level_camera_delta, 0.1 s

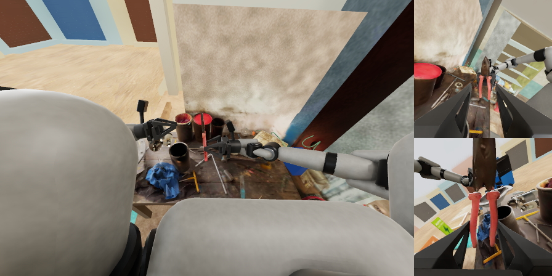R 11 395 327, -100 1 -1, -1 46 89, 52. L -119 316 361, 98 -9 19, 12 -48 -87, 46. Base. Camera 614, 2 73 69, 100 -3 0

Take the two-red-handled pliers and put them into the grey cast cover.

R492497503499501504459 L506500500501501498501 B500500500
